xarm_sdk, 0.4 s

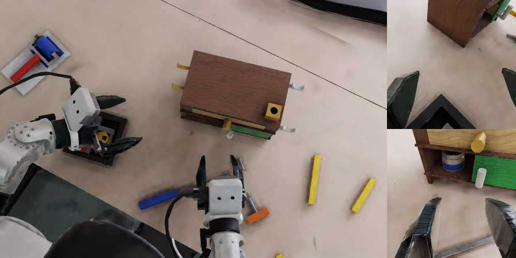R 246 -17 63, 78 51 -36, 54 -84 -3, 45. L 233 160 53, 68 -61 -39, -55 -79 27, 82. Camera 146 -27 832, 17 10 -98, 50 -87 0
right.set_servo_cartesian([245.9, -17.2, 63.2, -175.2, -69.0, 28.3])
right.set_gripper_position(468)
left.set_servo_cartesian([233.2, 160.3, 52.6, 145.5, -61.5, -3.9])
left.set_gripper_position(850)

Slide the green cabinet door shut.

right.set_servo_cartesian([262.3, -20.5, 62.8, -179.2, -70.0, 33.9])
right.set_gripper_position(471)
left.set_servo_cartesian([233.3, 160.2, 52.8, 145.3, -61.5, -3.8])
